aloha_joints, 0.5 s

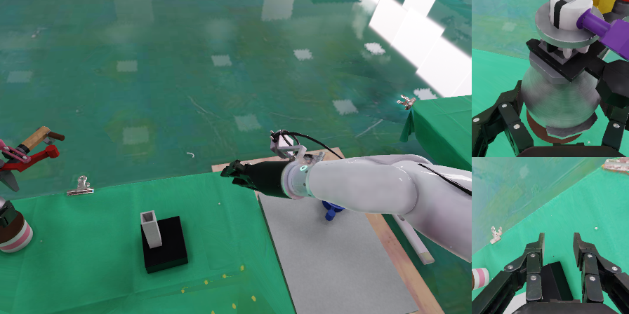R joints 89 -52 -86 60 88 25 -45, 645 -168 181, 62 36 -70, -28 -73 -62, 34. L joints -55 67 32 -53 -168 28 -149, 665 397 131, 80 23 -55, 28 -96 1, 80. Camera 220 -48 763, 63 -19 -75, -20 -98 7
[-0.962, 1.167, 0.556, -0.934, -2.927, 0.487, -2.593, 0.83, 1.561, -0.907, -1.505, 1.046, 1.532, 0.433, -0.780, 0.36]

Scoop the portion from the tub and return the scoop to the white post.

[-1.195, 0.751, 1.278, -1.358, -3.092, 0.526, -3.016, 0.69, 1.561, -0.907, -1.505, 1.046, 1.532, 0.433, -0.780, 0.35]
